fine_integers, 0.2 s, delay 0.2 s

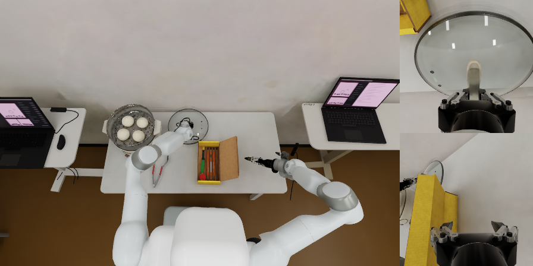R 499 -313 125, 37 60 -71, 1 -76 -65, 89. L 774 88 86, 63 -4 -77, 6 100 1, 20. Camera 58 -16 1413, 43 1 -90, 3 -100 0
49861,-31313,12523,-23992,1612,-4625,8859,77356,8792,8580,799,24518,-200,2000

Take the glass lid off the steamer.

49876,-31320,12547,-23996,1611,-4635,8940,77924,8920,6686,644,24411,-241,0
